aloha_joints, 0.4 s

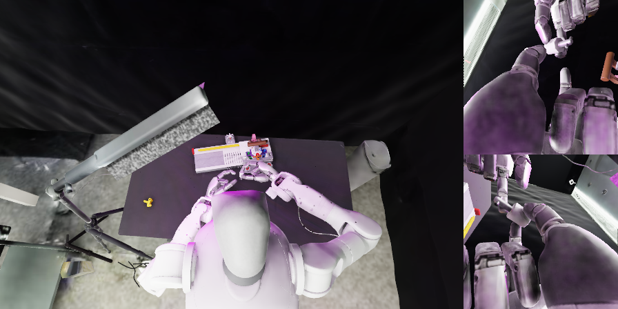R joints 53 -56 17 109 -40 -7 -5, 394 -9 208, -16 97 -19, -90 -6 44, 18, tips -42 -82 196, -42 -109 197, -26 -79 97, -5 -80 91, 14 -85 82. L joints -1 -25 60 104 -59 -8 13, 381 28 186, 24 -90 37, 90 6 -44, 37, tips -44 79 194, -44 126 195, -22 83 95, -3 85 90, 15 90 78. Camera 7 29 1301, 40 1 -91, 1 -100 -1
[-0.022, -0.445, 1.046, 1.813, -1.033, -0.147, 0.227, 0.38, -0.044, 0.079, 0.194, -0.044, 0.126, 0.195, -0.022, 0.083, 0.095, -0.003, 0.085, 0.090, 0.015, 0.090, 0.078, 0.926, -0.984, 0.300, 1.911, -0.697, -0.128, -0.094, 0.19, -0.042, -0.082, 0.196, -0.042, -0.109, 0.197, -0.026, -0.079, 0.097, -0.005, -0.080, 0.091, 0.014, -0.085, 0.082]

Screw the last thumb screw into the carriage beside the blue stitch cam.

[-0.039, -0.373, 1.036, 1.783, -1.039, -0.162, 0.229, 0.40, -0.044, 0.079, 0.194, -0.044, 0.125, 0.194, -0.022, 0.083, 0.095, -0.003, 0.085, 0.090, 0.015, 0.090, 0.078, 0.926, -0.984, 0.300, 1.911, -0.697, -0.128, -0.094, 0.00, -0.042, -0.082, 0.196, -0.042, -0.109, 0.197, -0.026, -0.079, 0.097, -0.005, -0.080, 0.091, 0.014, -0.085, 0.082]
